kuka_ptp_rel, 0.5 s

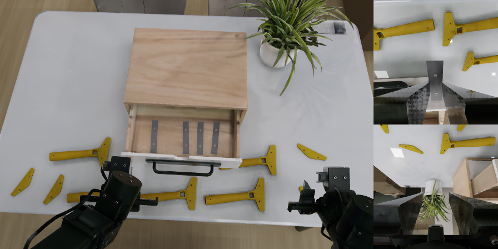R joints -19 69 21 8 -13 -13, 311 -318 233, 75 0 -66, 0 100 1, 44. L joints -28 87 38 -14 -15 -22, 300 143 201, 47 2 -88, 5 100 5, 17. Camera 154 -14 969, 39 1 -92, 1 -100 -1

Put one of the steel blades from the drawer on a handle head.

R: GRIP(44.1)
L: PTP_REL {A1 8.04, A2 26.89, A3 -3.63, A4 30.46, A5 1.48, A6 7.00}
L: GRIP(1.8)
